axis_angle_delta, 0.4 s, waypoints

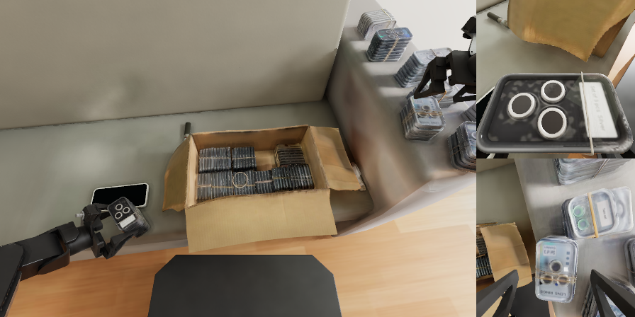R 564 -407 323, 29 -3 -96, -12 -99 0, 79. L 365 330 55, 55 -63 -55, -75 -66 0, 84. Base. Camera 216 24 644, 51 0 -86, 0 -100 0

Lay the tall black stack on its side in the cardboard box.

right position: 0.0 0.0 -0.1; rotation: -0.51 -0.08 0.86 0.8; gripper: 8.0
left position: -0.4 -0.5 3.5; rotation: 0.81 0.54 -0.22 13.5; gripper: 4.4
base: 0.0 0.0 0.0
